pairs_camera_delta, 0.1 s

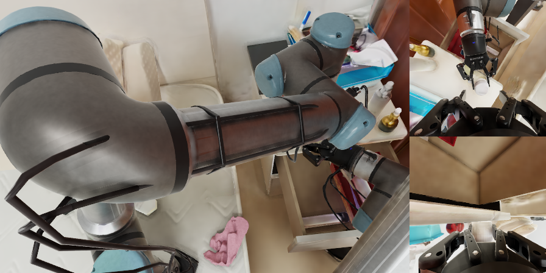R 303 -6 807, -64 -42 65, -70 66 -26, 51. L 289 -44 746, 16 50 85, -81 55 -17, 87. Camera 752, -16 -51 -85

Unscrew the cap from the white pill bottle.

R: position x=+0 y=+0 z=+0 grip=-40 | L: position x=+0 y=+1 z=+2 grip=-28
